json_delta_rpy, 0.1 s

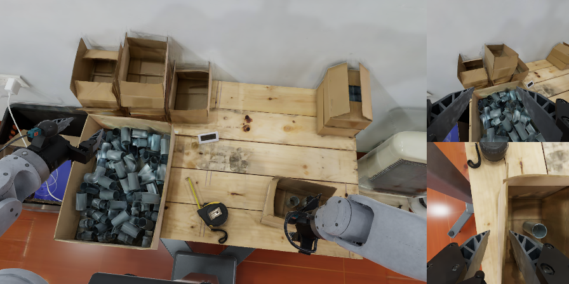R 209 -238 68, 3 24 -97, 99 -15 0, 33. L 354 296 284, 79 -21 -57, -26 -97 0, 78. Camera 105 -31 942, 35 4 -94, 11 -99 0

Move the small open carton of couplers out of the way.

{"right": {"position": {"x": -0.2, "y": 0.0, "z": -0.3}, "grip": 0.00}}
